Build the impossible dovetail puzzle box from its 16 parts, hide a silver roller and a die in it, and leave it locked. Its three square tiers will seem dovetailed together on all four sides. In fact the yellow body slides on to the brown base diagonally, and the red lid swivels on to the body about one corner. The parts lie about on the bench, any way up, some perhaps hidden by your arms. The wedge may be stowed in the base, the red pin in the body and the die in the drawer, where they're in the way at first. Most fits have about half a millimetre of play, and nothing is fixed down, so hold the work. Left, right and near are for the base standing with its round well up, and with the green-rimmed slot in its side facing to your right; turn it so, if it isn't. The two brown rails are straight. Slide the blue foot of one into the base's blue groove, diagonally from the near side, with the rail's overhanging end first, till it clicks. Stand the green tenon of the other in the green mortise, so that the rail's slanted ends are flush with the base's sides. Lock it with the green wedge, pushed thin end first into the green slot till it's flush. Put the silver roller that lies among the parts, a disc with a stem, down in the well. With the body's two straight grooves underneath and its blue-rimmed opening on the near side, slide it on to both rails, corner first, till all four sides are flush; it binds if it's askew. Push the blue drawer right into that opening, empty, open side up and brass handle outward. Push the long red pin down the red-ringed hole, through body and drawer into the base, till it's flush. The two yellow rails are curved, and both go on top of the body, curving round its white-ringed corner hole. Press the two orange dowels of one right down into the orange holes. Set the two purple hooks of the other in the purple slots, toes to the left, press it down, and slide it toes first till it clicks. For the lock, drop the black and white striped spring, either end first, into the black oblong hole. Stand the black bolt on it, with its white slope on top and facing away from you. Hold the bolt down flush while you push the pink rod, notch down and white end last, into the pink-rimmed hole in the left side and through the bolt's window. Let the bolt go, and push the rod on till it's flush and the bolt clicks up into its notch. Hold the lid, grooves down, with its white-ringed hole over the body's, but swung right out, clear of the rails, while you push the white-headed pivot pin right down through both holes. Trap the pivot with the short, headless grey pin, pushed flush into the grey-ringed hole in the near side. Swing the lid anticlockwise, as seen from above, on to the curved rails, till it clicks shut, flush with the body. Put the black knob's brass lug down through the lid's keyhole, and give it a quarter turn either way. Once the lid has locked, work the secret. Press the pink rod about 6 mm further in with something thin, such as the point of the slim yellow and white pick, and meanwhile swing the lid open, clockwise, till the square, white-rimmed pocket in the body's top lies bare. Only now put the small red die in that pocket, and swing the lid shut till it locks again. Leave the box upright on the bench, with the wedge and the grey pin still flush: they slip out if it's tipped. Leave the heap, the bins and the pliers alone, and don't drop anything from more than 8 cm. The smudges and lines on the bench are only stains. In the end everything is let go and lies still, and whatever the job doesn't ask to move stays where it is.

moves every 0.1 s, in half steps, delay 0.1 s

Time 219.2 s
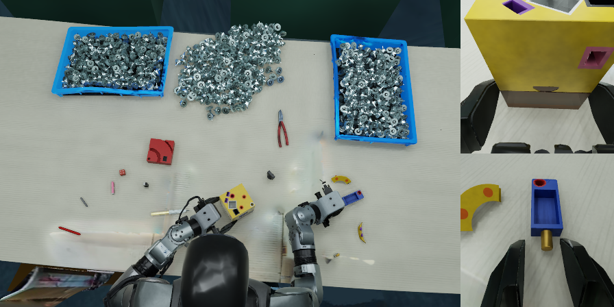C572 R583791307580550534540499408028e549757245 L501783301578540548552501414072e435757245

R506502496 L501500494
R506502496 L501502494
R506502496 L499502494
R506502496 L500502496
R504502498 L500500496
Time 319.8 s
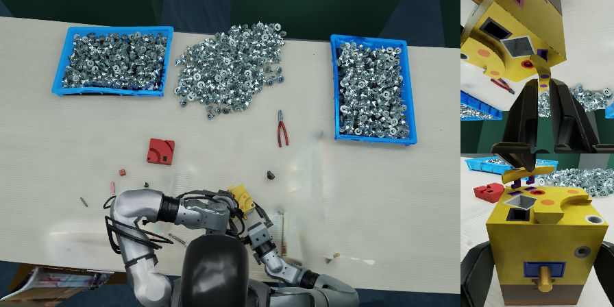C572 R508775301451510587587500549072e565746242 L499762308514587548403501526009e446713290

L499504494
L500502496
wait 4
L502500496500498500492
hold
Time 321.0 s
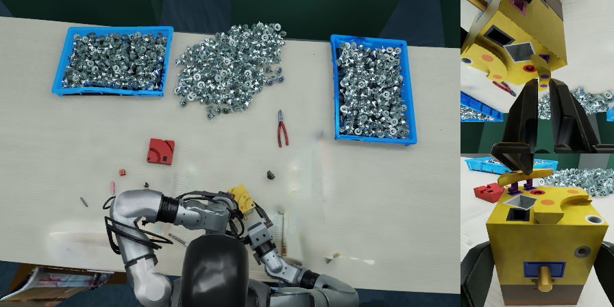C572 R508775301451510587587500549072e565746242 L499763307515587547404502526009e446714290

hold
L498500502
L498500504
L498500504
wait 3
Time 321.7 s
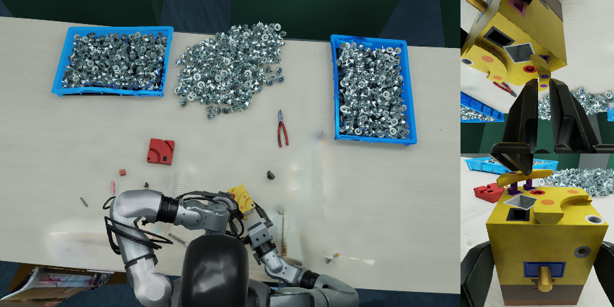C572 R508775301451510587587500549072e565746242 L499763306515587547404502527009e446714290

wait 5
L500500500502500502492
L500502502
L502506502
L500508502
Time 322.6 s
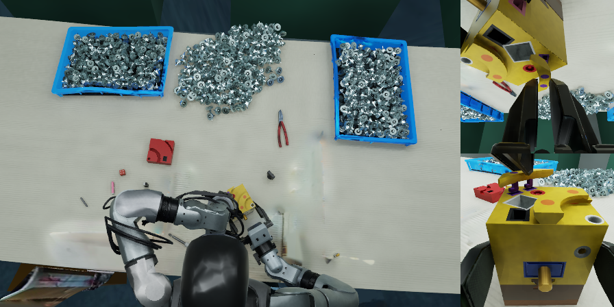C572 R508775301451510587587500549072e565746242 L499763307515587547404502527009e446714290

L500510500
L498510500e506490501
L500512498e508490501
L498514498
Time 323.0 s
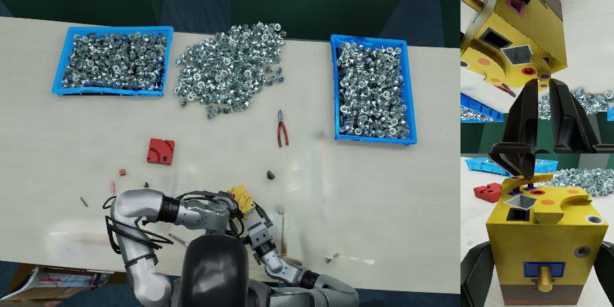C572 R508775301451510587587500549072e565746242 L499764307514587547404501527009e447714290

L498512498
L498508500
L498506498
L498504498
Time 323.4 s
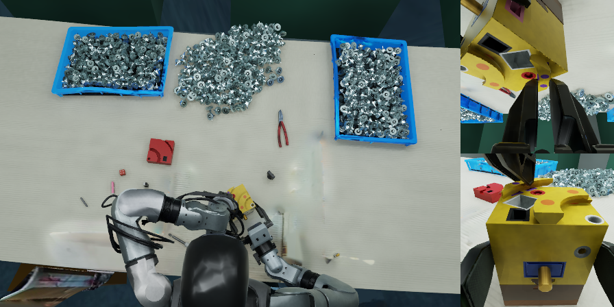C572 R508775301451510587587500549072e565746242 L499765307514587547404501527009e447713291

L498504498
L498504498
L498504498
L498504498
L498504500
L498504500
L498504500
L500500500
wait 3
L500502498
L500504498
L500504496
L497504492
L497504488
L495504486
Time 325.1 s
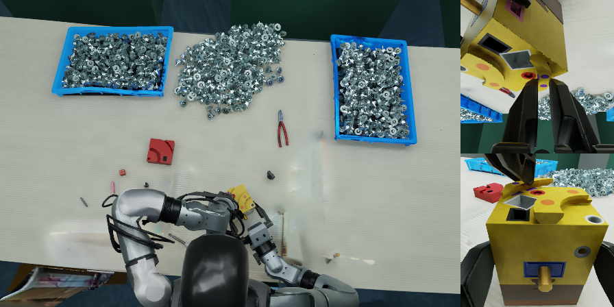C572 R508775301451510587587500549072e565746242 L499765307514587548403501526009e447713291

L497504484
L496502482
L497502486e500490500
L497502490e500490500
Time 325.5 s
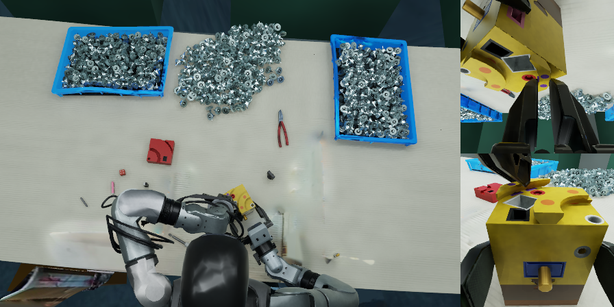C572 R507775300451510586587500550072e565746242 L499765306514586548403501526009e447713291

L499504490
L499502492
L499502492
L499502492
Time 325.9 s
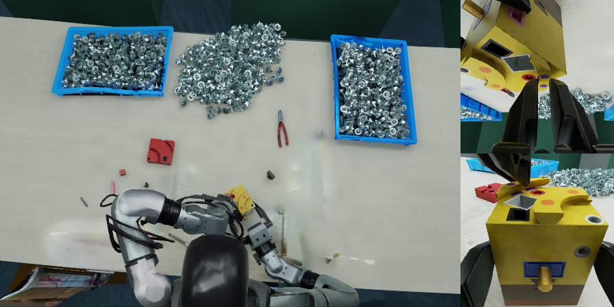C572 R507775300450510586587500550072e565746242 L498765306514586549403502525009e447712291

L499502492
L499502492
L500504496
L502504498
R500500502502502500514 L500504498498502500514
R500500502502502500511 L500504498498502500508
